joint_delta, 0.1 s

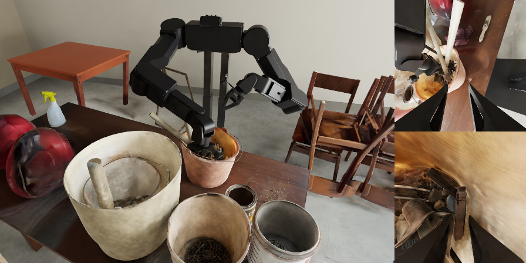R joints -75 3 112 -76 -77 -23 66, 459 34 104, 17 -9 -98, 83 -52 19, 35. L joints 4 -37 -19 141 38 -37 -72, 237 100 256, 42 -60 -68, -90 -18 -40, 40. Camera 1219 214 798, -80 -20 -56, -24 97 0

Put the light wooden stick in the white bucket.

R504498501508500508499501 L500500500500500500500501
